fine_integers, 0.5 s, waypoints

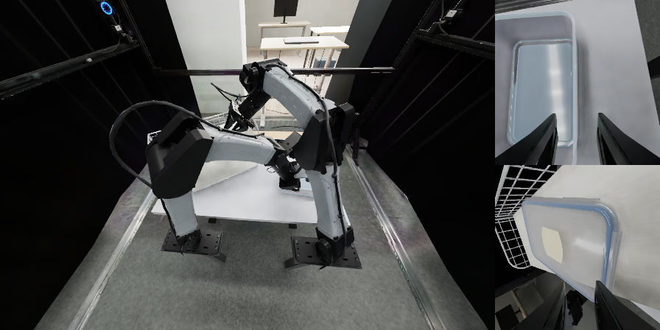R 338 123 249, -17 69 -70, 15 -69 -71, 28. L 212 -150 88, 2 -55 -84, -99 9 -8, 39. Camera -90 7 570, 63 7 -77, 8 -100 -3
33776,12307,24874,-23393,-2588,1256,2849,21168,-15037,8788,17942,-20201,6189,3871

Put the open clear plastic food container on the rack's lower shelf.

33280,8224,29160,-23270,-1836,954,2950,21162,-15050,8758,17946,-20214,6184,3954
